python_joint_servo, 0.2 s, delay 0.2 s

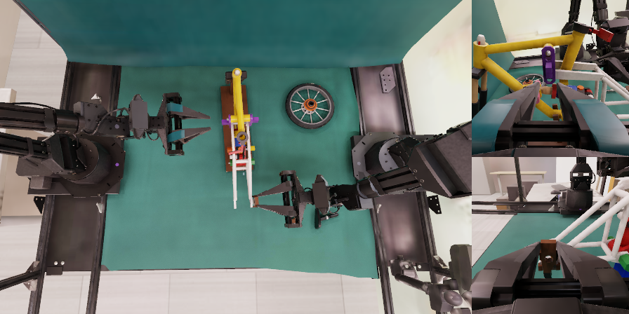R joints 27 19 57 25 -76 -5, -120 -54 130, -6 100 -1, 100 6 0, 19. L joints 17 -12 64 18 -55 -3, 65 89 228, 5 -100 3, -99 -6 -14, 21. Camera -150 25 793, 22 -2 -97, 0 -100 2
right.servo_j([0.464, 0.327, 0.987, 0.436, -1.333, -0.094])
right.gripper.move(0.019)
left.servo_j([0.304, -0.218, 1.122, 0.323, -0.954, -0.054])
left.gripper.move(0.021)

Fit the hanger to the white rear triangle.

right.servo_j([0.461, 0.342, 0.980, 0.430, -1.343, -0.104])
right.gripper.move(0.000)
